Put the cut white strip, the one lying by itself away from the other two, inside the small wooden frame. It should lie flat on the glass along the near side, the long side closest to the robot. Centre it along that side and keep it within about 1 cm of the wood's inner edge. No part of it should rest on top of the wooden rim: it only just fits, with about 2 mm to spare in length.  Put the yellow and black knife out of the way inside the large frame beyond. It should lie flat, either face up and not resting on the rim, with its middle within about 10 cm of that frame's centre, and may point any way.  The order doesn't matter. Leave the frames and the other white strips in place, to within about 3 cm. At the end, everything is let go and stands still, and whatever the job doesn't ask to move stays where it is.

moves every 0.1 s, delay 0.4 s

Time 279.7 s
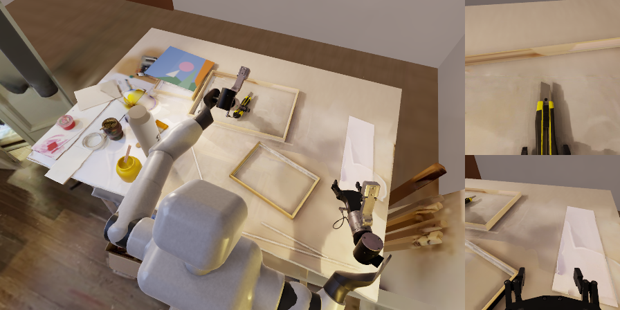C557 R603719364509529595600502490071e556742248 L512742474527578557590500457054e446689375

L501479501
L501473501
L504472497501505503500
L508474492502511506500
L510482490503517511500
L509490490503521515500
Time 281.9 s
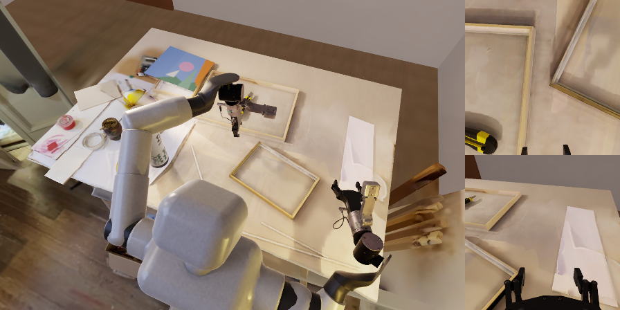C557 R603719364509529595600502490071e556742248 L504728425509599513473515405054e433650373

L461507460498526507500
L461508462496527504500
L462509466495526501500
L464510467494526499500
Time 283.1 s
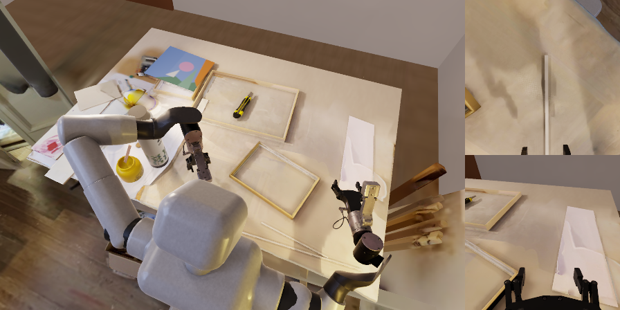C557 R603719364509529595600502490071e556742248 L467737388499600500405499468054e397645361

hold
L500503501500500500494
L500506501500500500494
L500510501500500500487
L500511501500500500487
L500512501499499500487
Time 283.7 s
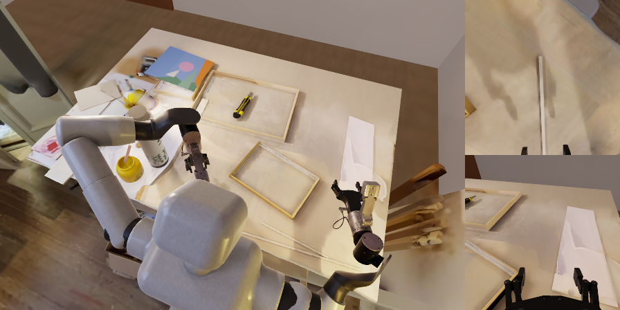C557 R603719364509529595600502490071e556742248 L466737387500600500405500468053e396646361

L500513501500499500487
L500512500500500500487
L499510499499500501487e500510504
L499508499499500501488e499510504
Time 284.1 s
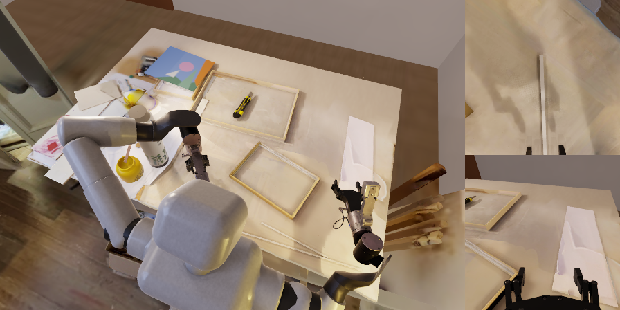C557 R603719364509529595600502490071e556742248 L466741388500600500405500468037e396647362

L501507499500500500492
L501506500
L501505499
L500503499
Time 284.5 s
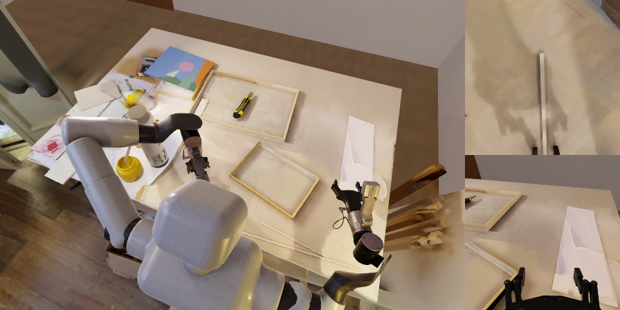C557 R603719364509529595600502490071e556742248 L466745388499600500405499468019e397649363

L500502500
L500502500
L500502499
L500502499
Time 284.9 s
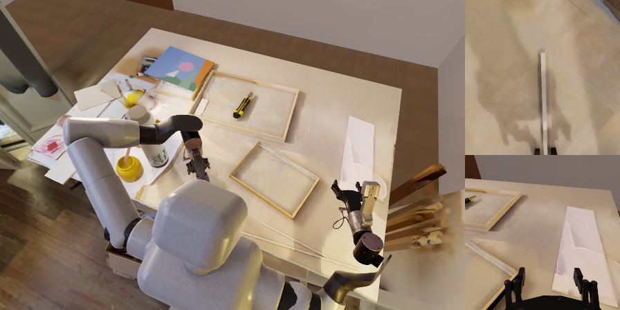C557 R603719364509529595600502490071e556742248 L466746388500600500405500468016e397650364

L500502500
L500502500
L500502499
L500502499499500500495
L500502499499500500495
L500501499500500500493
L500501499500500500494
L500501500500500500495
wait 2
L500495500
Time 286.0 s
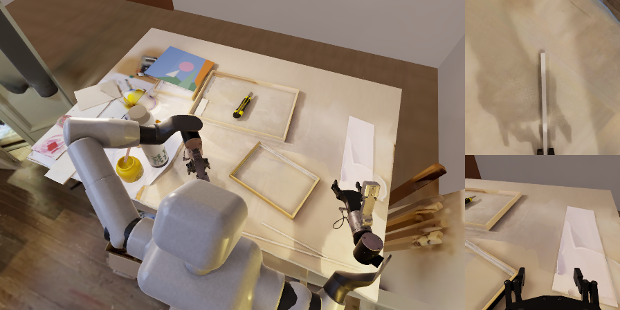C557 R603719364509529595600502490071e556742248 L466746388500600500405500468005e397650364

L500490500500500500504
L501481500
L501476500
L521478497501498499500
L540482493502495498500
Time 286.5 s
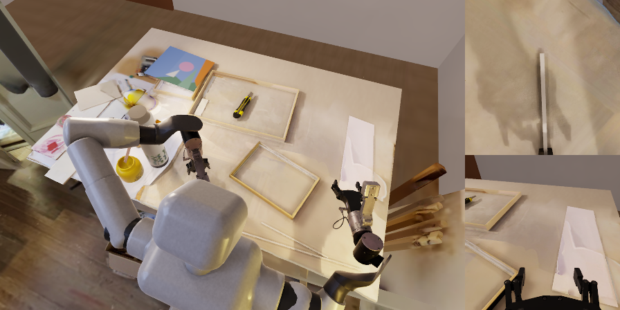C557 R603719364509529595600502490071e556742248 L466745388499600500405499467005e397650363

L555490490503493498500
L561498487502492498500
L564501484501495499500
L564501483500497499500
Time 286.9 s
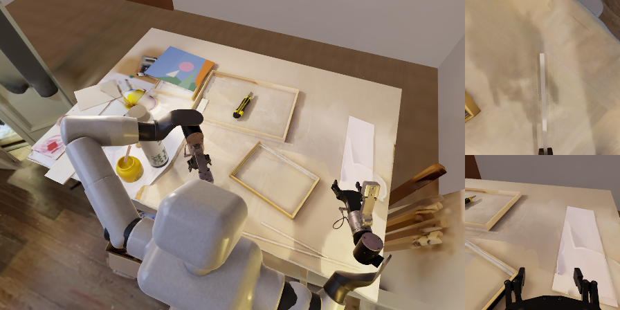C557 R603719364509529595600502490071e556742248 L471738387500600500407500464005e399647364

L564500482
L563499482499499499500
L561500482499494500500
L558501483499490501500
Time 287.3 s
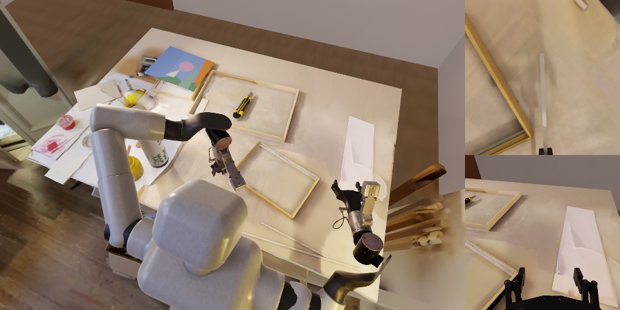C557 R603719364509529595600502490071e556742248 L498736381503600503411504454005e422644369

L548502485498490502500
L540503488498490502500
L527502493499493502500
L517501494499496501500
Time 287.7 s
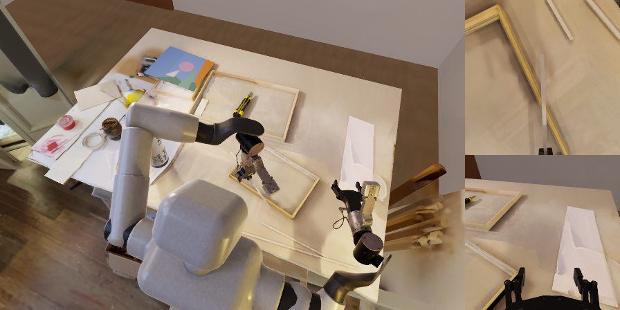C557 R603719364509529595600502490071e556742248 L519736375502600502415503448005e441645371

L508500497
L503500498e504496497
L501500498e502495497
hold
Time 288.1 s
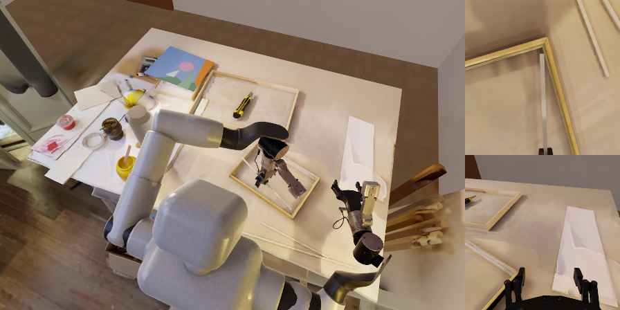C557 R603719364509529595600502490071e556742248 L534737371499600501422500437005e457648368

hold
hold
L501505498
L501510496
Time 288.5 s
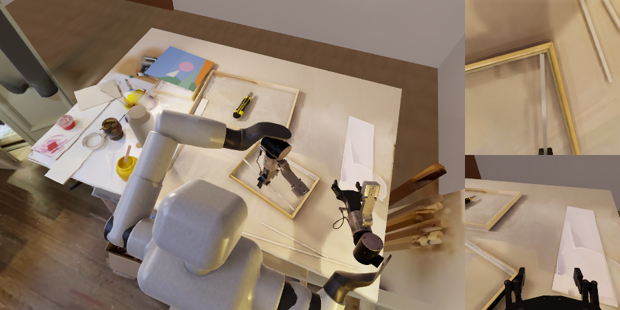C557 R603719364509529595600502490071e556742248 L534737371499600500422500437005e459648367

L500512495
L500511496
L500511498
L499511499
L498507497500497500500
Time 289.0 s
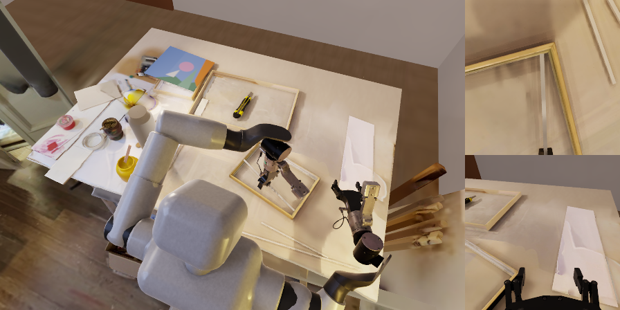C557 R603719364509529595600502490071e556742248 L535739370500600500422500437005e459649367

L496505495500495500500
L495502492500493500500
L494501491499492500500
L495500491499492500500
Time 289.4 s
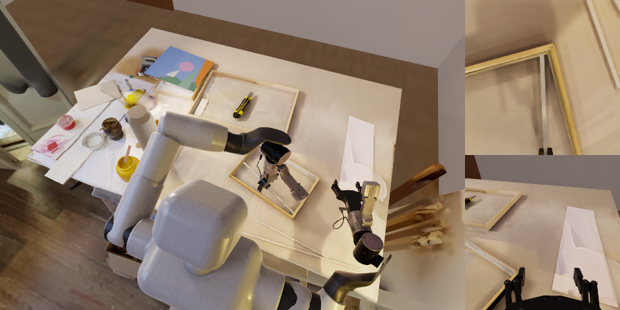C557 R603719364509529595600502490071e556742248 L535743369500600501424500436004e460651368

L494500492500491500500
L495500492500492500500
L496501492499493500500
L498502495499496500500
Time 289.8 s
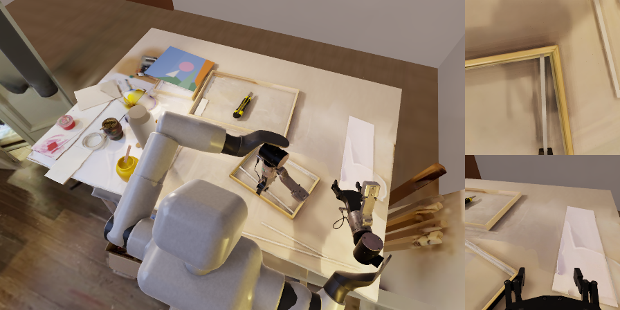C557 R603719364509529595600502490071e556742248 L533744367500600501430500428005e458652369

L499504497
L500504498
L499504498
L500503498
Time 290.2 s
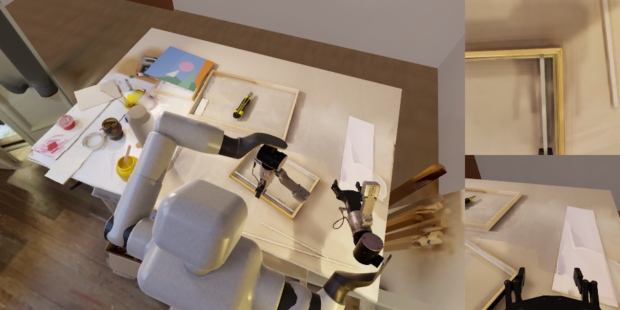C557 R603719364509529595600502490071e556742248 L531744364499600500439500421005e457653370

L500502498e501497498
L500502499e501496498
L499502499
L499502499
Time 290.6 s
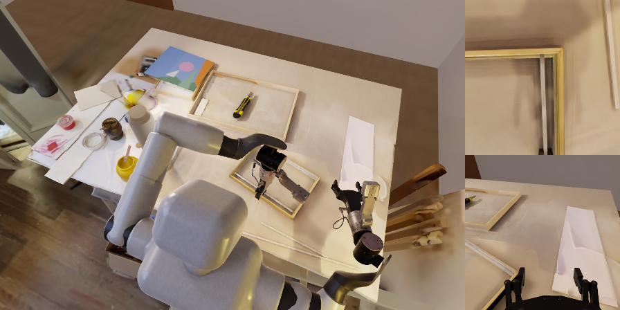C557 R603719364509529595600502490071e556742248 L531745364499600501439500421005e457653370

L500502498
L500502499
L500502499
L500499499500500500514
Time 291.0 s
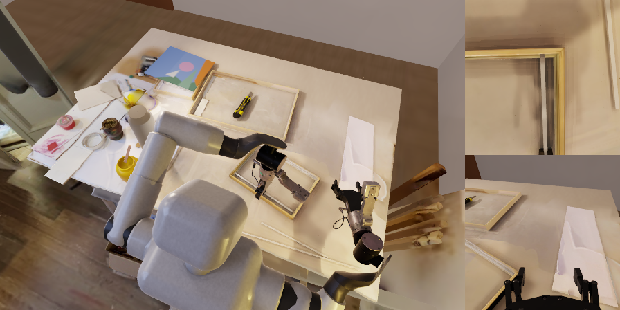C557 R603719364509529595600502490071e556742248 L531745364500600500439500421004e457652369

L500496500500500500509
L501493501500500500506
L501491501
L505494505
L508498509
L509500512
L505500507
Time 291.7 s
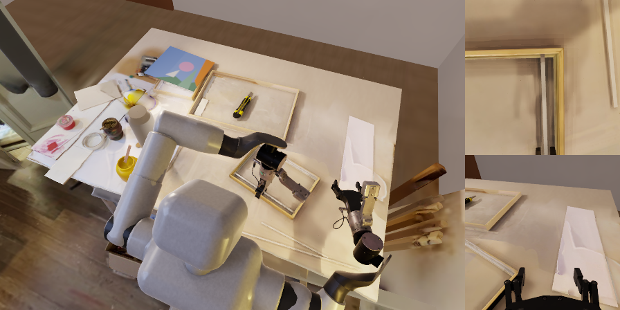C557 R603719364509529595600502490071e556742248 L531743365499600500439500421013e457651369

L502504503
L501508501
L499507499
L497504496
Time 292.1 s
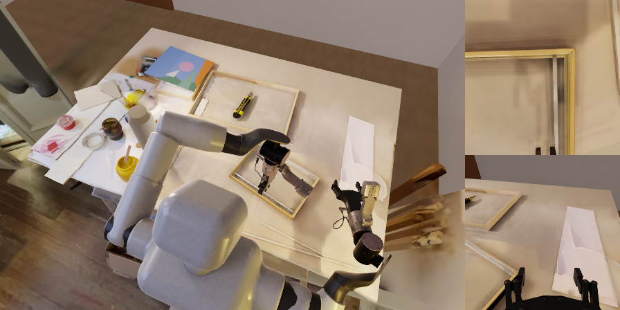C557 R603719364509529595600502490071e556742248 L534742368500600500439500421013e459651368

L495502493
L494500491
L494500491
L495500492
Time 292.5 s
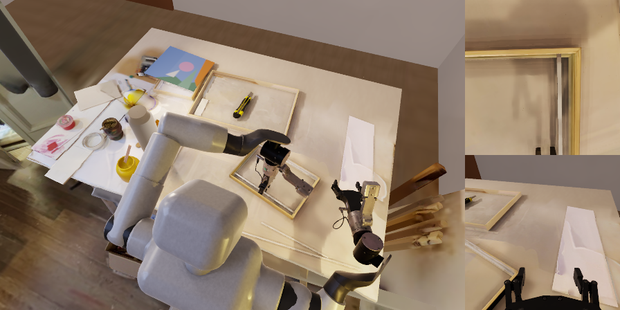C557 R603719364509529595600502490071e556742248 L534744369500600501439500421013e459652368

L497499494
L498499496
L501498500
L502497502
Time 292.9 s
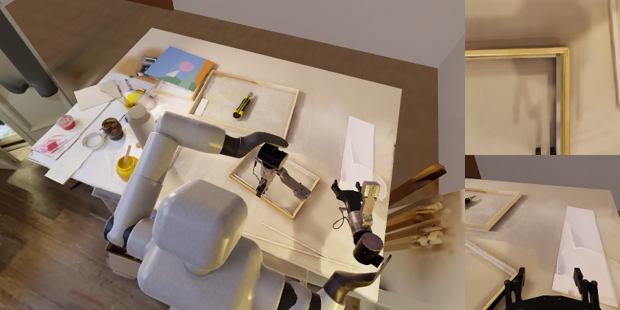C557 R603719364509529595600502490071e556742248 L531744365499600501439500421013e458652369

L503489504
L503482504e502485493
L503474504e501480491
L502470504
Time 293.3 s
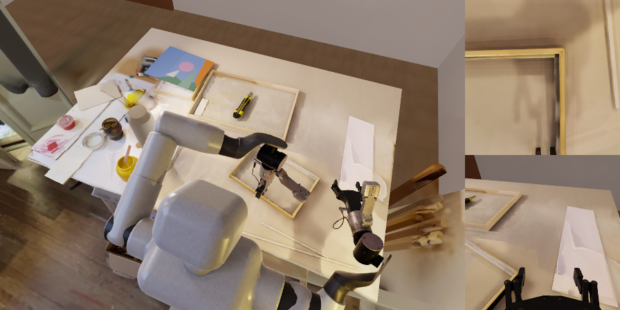C557 R603719364509529595600502490071e556742248 L531744365500600500439500421013e457651369

L502481503
L502493501
hold
hold
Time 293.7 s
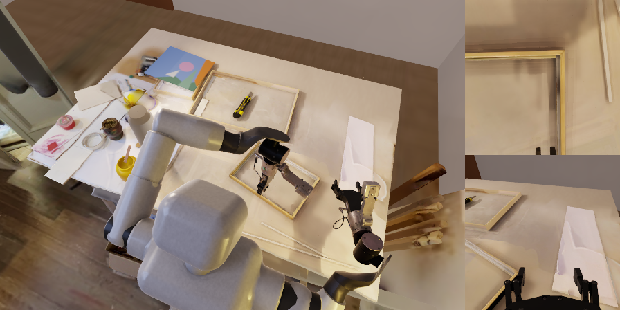C557 R603719364509529595600502490071e556742248 L532735366499600500439499421013e457646367

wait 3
L500494500500500500540
L500488500500500500540
L501478501500500500540
L500471501500500500528
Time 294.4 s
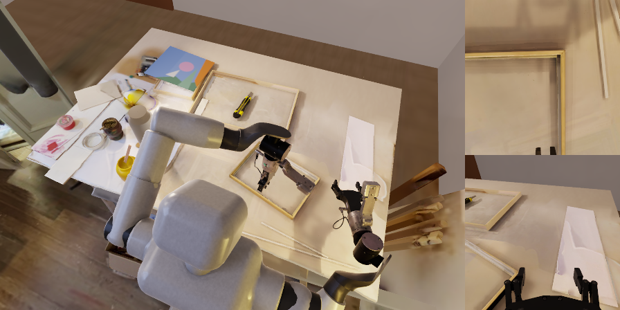C557 R603719364509529595600502490071e556742248 L532733367499600500439500421013e457644366

L501468501501500499516
L501469501501500499507
L501477502e500481487
L501485502e501484488
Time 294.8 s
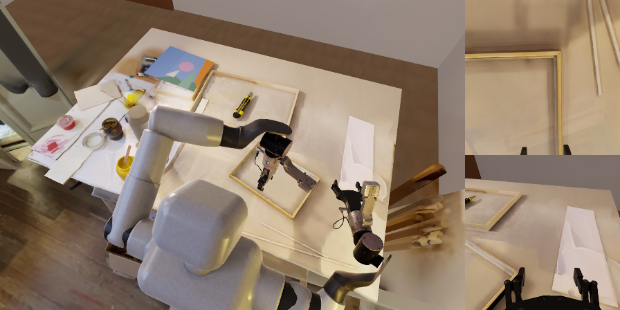C557 R603719364509529595600502490071e556742248 L532725366499600499439499421064e457640364

L499493504
L499498503
hold
hold
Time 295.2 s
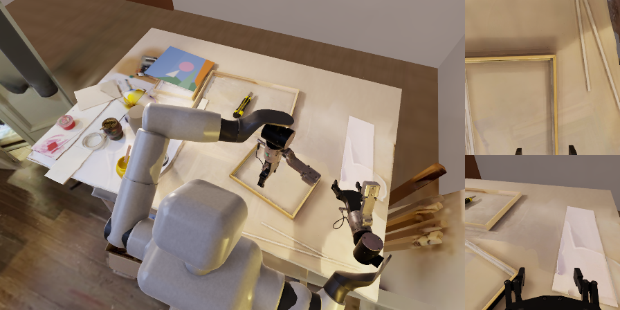C557 R603719364509529595600502490071e556742248 L533717366500600499439499421070e456634360

hold
hold
hold
hold
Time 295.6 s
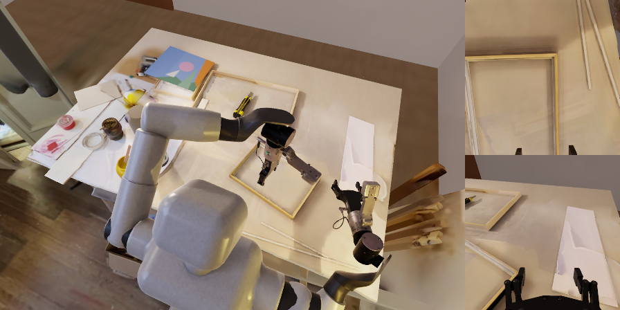C557 R603719364509529595600502490071e556742248 L533715366500600500439500421070e456632359

hold
hold
hold
hold
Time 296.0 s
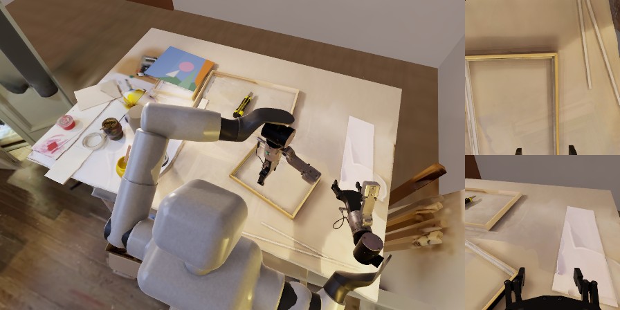C557 R603719364509529595600502490071e556742248 L533715366500600500439500421070e456632359

hold
hold
hold
hold
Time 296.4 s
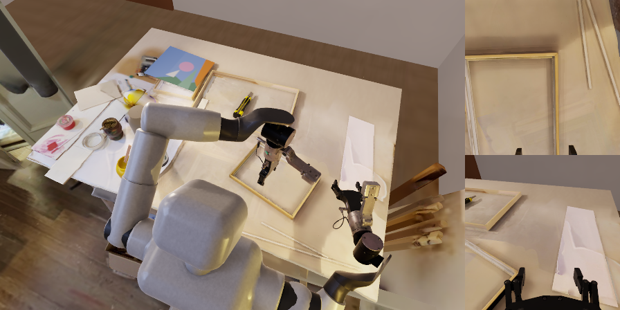C557 R603719364509529595600502490071e556742248 L532715367500600500439500421070e456632359

done
